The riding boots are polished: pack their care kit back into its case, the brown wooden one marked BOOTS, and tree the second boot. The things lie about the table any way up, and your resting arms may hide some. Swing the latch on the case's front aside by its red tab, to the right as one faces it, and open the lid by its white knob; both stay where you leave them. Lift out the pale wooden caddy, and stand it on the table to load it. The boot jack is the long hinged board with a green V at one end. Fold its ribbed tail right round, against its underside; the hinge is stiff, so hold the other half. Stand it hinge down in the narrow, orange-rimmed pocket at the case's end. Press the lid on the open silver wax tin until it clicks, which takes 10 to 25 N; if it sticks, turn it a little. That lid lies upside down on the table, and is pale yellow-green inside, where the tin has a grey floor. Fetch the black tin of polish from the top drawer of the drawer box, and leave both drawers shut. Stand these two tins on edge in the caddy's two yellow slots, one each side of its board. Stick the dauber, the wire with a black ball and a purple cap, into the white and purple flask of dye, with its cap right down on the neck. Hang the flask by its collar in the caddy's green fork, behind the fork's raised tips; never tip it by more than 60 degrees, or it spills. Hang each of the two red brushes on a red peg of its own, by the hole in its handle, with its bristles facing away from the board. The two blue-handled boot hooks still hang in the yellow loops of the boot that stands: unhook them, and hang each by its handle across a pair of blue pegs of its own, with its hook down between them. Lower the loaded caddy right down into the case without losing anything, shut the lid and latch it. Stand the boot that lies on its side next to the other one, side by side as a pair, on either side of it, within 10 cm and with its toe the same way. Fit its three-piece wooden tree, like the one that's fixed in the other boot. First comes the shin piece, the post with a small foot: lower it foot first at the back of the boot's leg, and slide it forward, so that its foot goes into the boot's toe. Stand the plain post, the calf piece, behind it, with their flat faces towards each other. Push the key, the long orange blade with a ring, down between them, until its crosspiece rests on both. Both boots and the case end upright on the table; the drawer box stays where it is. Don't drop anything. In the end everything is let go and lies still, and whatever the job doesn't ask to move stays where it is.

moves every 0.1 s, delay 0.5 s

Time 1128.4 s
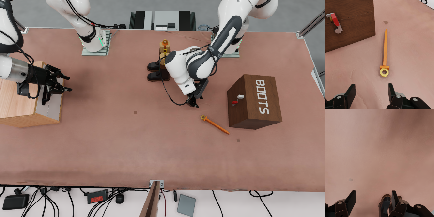C571 R381666339544588518469496595065e361566439 L555705326554578468448502415060e595584411

L496517489496503499500
L496515490497503500500
L496515490496503500500
L497516491496503500500
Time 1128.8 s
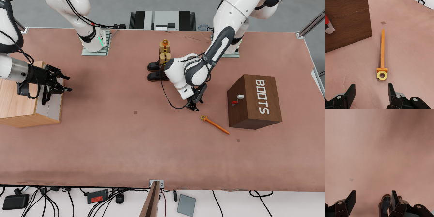C571 R381666339544588518469496595065e361566439 L557713323558574465446503416060e592589407

L497517491496503500500
L497518491497503500500
L496515492497503500500
L495513492497503500500
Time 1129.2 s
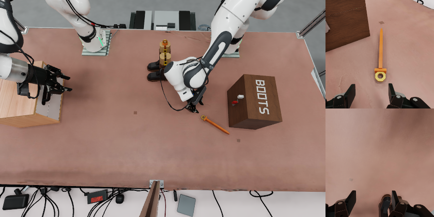C571 R381666339544588518469496595065e361566439 L558716321559572464445503417060e590591405

L494510493497503501500
L494508494497502501500
L495508494497502501500
L495508494497502501500
